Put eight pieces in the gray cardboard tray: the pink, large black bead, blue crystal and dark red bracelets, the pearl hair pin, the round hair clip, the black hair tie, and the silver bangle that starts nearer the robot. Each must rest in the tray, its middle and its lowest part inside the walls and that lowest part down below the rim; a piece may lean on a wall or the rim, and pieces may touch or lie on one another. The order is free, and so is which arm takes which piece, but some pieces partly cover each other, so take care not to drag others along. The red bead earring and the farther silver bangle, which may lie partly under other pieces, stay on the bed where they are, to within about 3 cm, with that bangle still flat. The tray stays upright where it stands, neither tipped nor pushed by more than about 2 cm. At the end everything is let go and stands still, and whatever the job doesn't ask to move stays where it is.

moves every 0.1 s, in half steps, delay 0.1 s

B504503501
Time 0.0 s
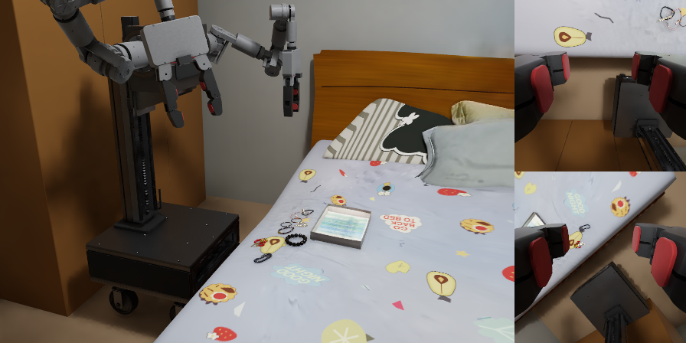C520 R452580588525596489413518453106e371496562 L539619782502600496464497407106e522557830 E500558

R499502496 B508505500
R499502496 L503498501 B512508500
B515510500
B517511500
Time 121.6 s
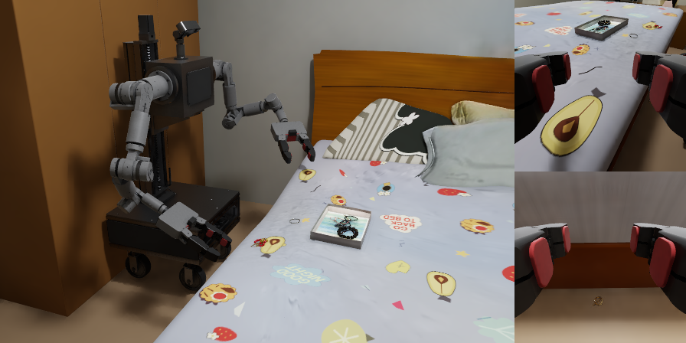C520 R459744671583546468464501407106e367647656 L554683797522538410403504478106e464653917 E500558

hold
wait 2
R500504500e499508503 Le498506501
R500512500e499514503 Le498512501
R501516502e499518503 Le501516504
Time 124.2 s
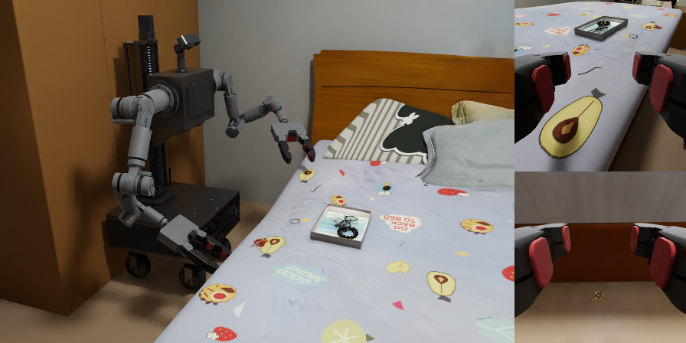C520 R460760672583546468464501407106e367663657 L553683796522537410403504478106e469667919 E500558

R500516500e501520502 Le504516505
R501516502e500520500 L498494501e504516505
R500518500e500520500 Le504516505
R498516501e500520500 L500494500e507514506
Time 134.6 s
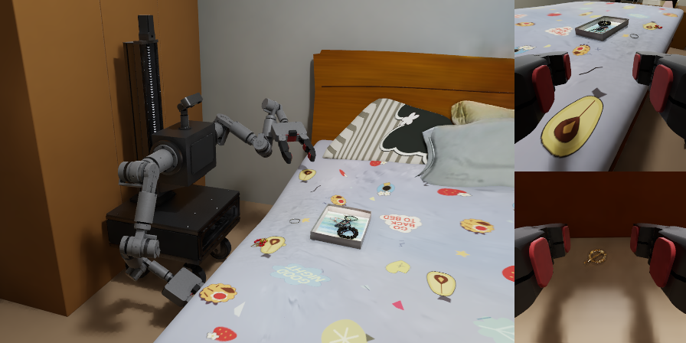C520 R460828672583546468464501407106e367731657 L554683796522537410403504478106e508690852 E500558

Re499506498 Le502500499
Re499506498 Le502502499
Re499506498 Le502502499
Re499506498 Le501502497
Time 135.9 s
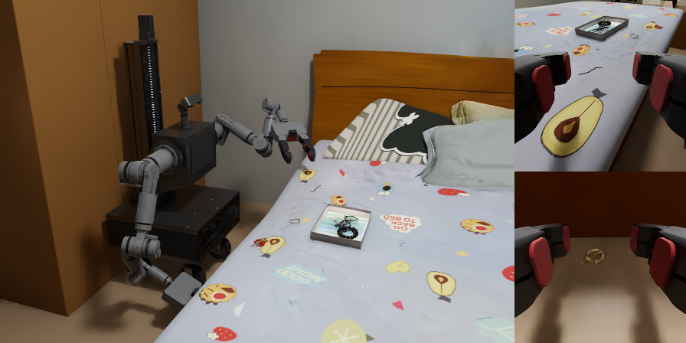C520 R461833670586540467464501407106e367735664 L554683796522537410403504477106e509690852 E500558

R508532499497500491500
R506526500497500492500
R504520500497500492500
R501510502
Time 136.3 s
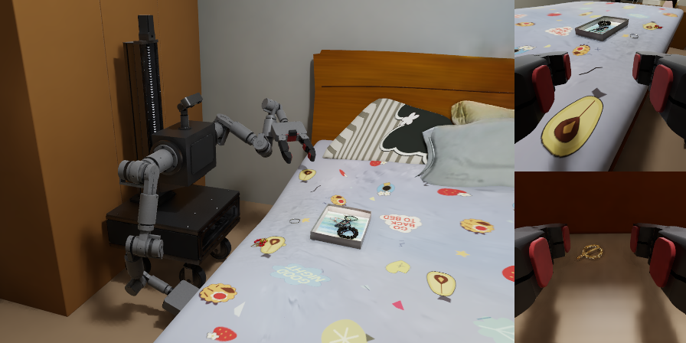C520 R462838669588533466464501407106e367739675 L554683796522537410403504477106e509690852 E500558

R500504504
hold
hold
hold
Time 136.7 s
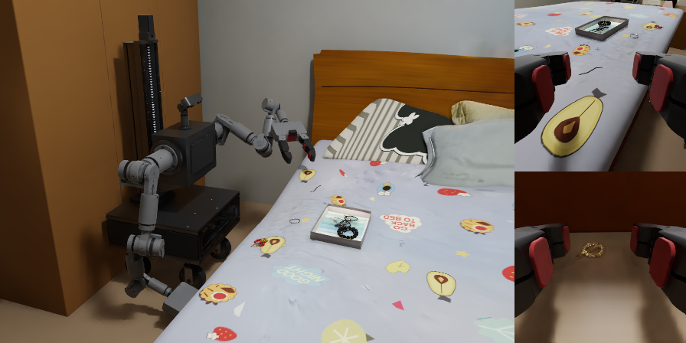C520 R462839670588533466464501407106e368741680 L554683796522537410403504477106e509690852 E500558

hold
R501506502
R499512503499500496500
R498516501
R499516503
R500514500e501504515
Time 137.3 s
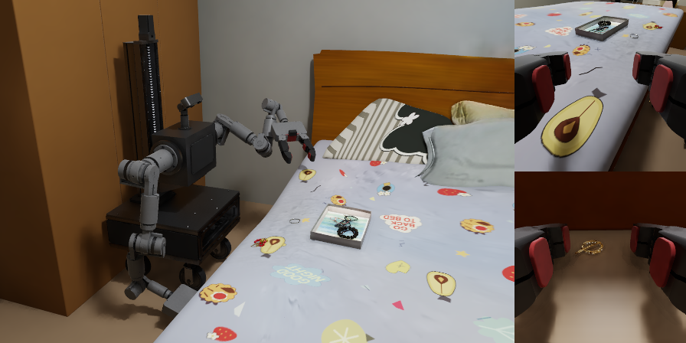C520 R462841669589531466464501407106e368742685 L554683796522537410403504477106e509690852 E500558

R498510501
R497506499e501502502
R499506496e501500497
R497504491
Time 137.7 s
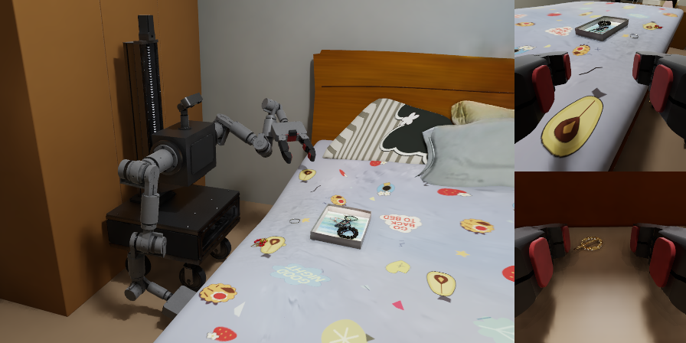C520 R461843669589531466463501407106e368743688 L554683796522537410403504477106e509690852 E500558

R493502488e498498484
R492500484e499498479
R490500480e496496478
R487500477e496496478
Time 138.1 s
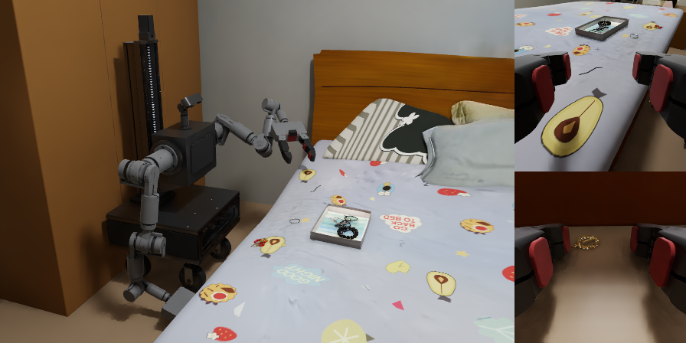C520 R460843666589531466464501407106e367743687 L554683796522537410403504477106e509690852 E500558

R487500475e495496481
R487502477
R488502479
R490500485e496498484
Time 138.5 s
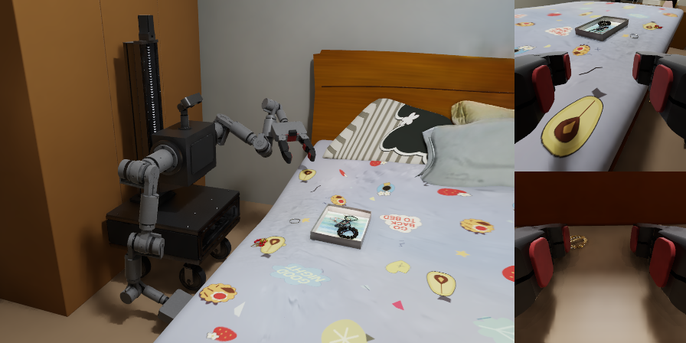C520 R458843661589531466464501407106e366742686 L554683796522537410403504477106e509690852 E500558

R493500488e498498484
R495500491
R498500494
R501498502
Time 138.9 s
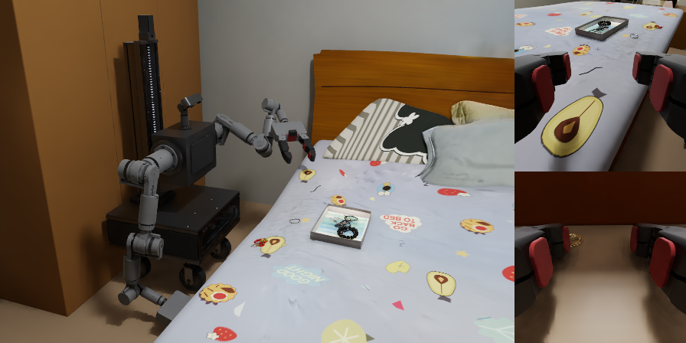C520 R456843660589531466464501407106e365742684 L554683796522537410403504477106e509690852 E500558

R503496508
R506490517
R508480521
R517480530e504494471
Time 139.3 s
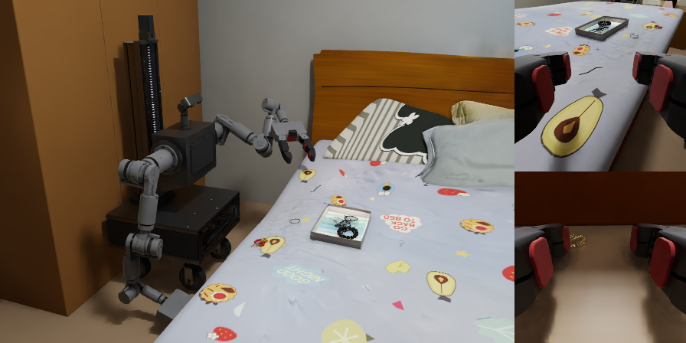C520 R457841663589532466464501407106e365741682 L554683796522537410403504477106e509690852 E500558

R525484538
R526490535
R522496530
R512498515
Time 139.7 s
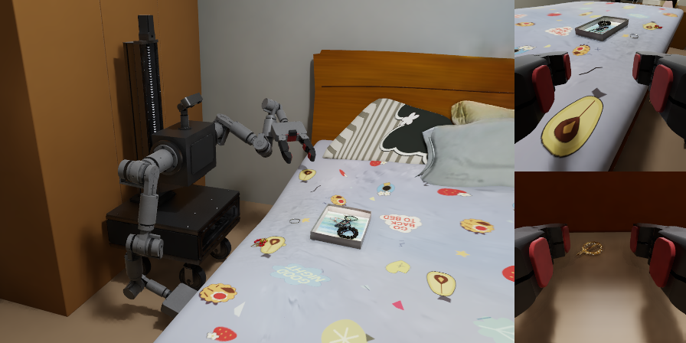C520 R462839670589531466464501407106e366741680 L554683796522537410403504477106e509690852 E500558

R504500505
hold
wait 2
R518508496
R538516494
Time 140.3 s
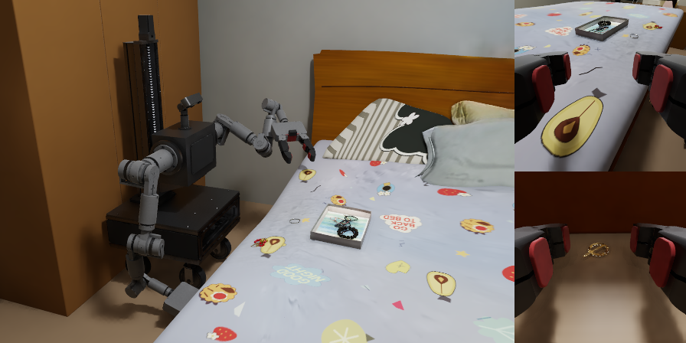C520 R463839670589532466464501407106e368742682 L554683796522537410403504478106e509690852 E500558

R528516496
R509514501e507504514
R501512502
R499512503
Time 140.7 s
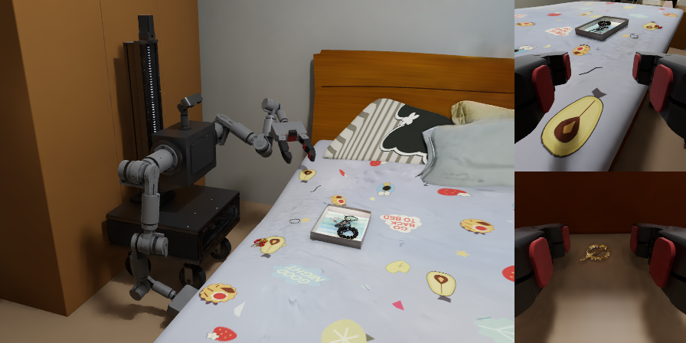C520 R467842669589531466464501407106e370743686 L554683796522537410403504477106e509690853 E500558

R499508503
R499508503e501502504
R501506502
R501504502e502500499
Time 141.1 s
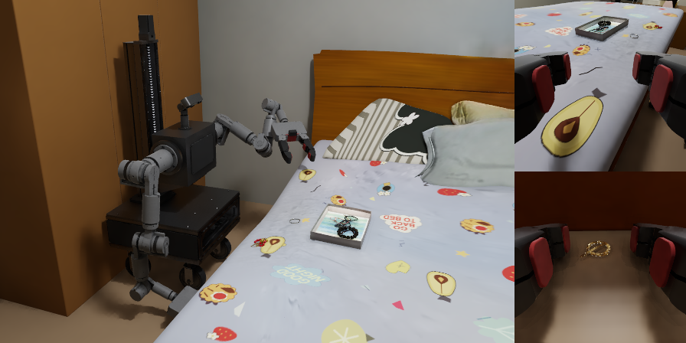C520 R467843669589531466464501407106e371743689 L554683796522537410403504477106e509690853 E500558

Re502500493
hold
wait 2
R501500504503500503476
R503498508504500505476
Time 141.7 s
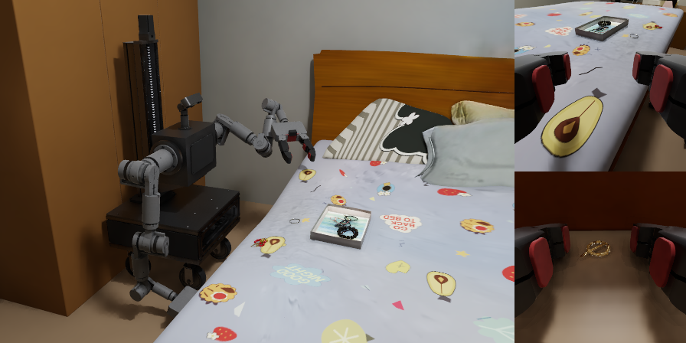C520 R467843670588532466463501407067e371743689 L554683796522537410403504477106e509690852 E500558

R503504501501500502496
R500510496500500500484
R501510502500498500512
R498510501
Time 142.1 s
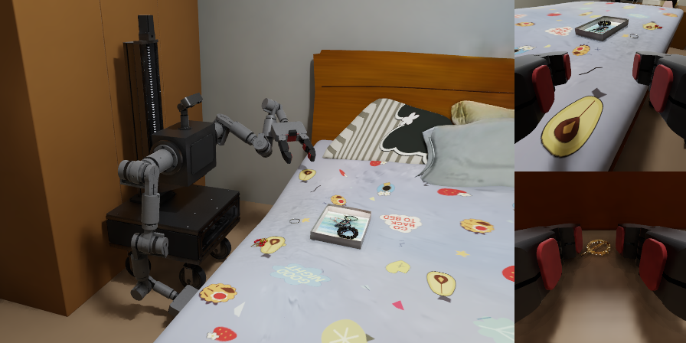C520 R468843670589532467465501406066e370743686 L554683796522537410403504478106e509690852 E500558

R498508501501500502460
R498506501501502502460
R498506501500502500477
R498504501502500499482
